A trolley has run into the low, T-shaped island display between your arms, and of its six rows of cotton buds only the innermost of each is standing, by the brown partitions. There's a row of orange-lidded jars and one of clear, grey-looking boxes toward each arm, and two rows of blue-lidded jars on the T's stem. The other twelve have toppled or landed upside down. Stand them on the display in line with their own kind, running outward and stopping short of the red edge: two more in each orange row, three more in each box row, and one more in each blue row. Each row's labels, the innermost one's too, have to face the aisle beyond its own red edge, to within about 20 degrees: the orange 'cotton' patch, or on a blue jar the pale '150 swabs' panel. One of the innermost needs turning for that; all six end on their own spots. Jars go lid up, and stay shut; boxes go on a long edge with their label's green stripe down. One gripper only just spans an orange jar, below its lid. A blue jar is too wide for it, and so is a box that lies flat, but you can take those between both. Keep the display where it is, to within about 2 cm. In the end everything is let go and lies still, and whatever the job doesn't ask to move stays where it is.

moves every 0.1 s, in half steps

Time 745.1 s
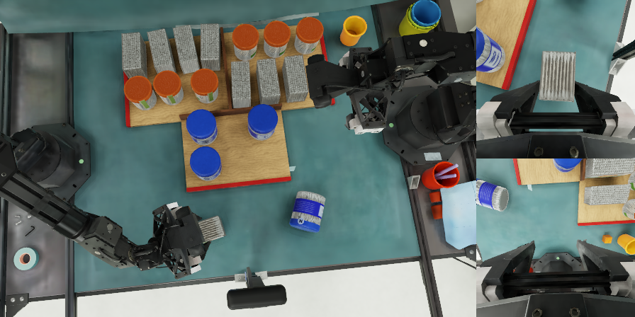C577 R546677320487599504493495600066 L474715263556579525536504407051

R372506437500486522500 L446424477496510498500
R366508429500486524500 L444420476494518495500
R371512419497486526500 L435404482491524493516
R376514411497484526500 L425390485489528491516
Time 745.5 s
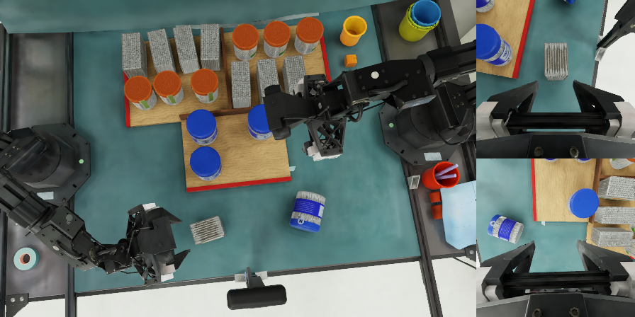C577 R524680308475597502486495599066 L464700261560578517526500404061

R383516402495484526500 L418382492487532489509
R390518397493484525500 L416384500487532489500
R398520389493484525500 L414388514487534491500
R405522384491484525500 L415390522487534491500
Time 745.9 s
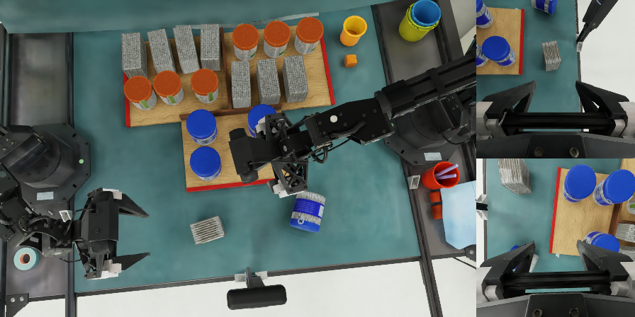C577 R505686291463593496478495597066 L450679262567574498506492401066

R413522379491484525500 L418396540487534489500
R420526378489484525500 L414404552489534489500
R435520389490486523500 L422420575495530489500
R447516402490488519500 L431434592501522492500
